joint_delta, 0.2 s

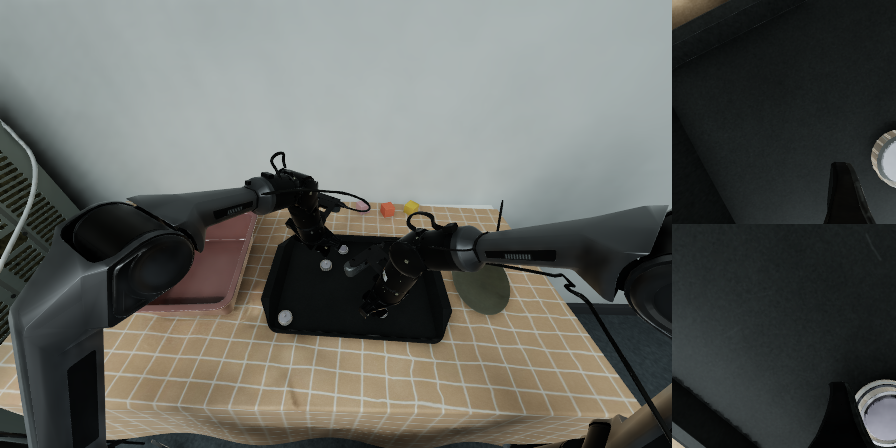R joints 37 105 -57 -1 36 0, 276 -89 28, 13 10 -99, 62 -78 1, 42. L joints -29 121 -95 -1 53 0, 410 50 67, 21 -13 -97, -52 -85 0, 39. Camera -2 13 534, 73 -1 -68, -1 -100 0

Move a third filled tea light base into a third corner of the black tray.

R500514511503487503501 L500500500500500500499
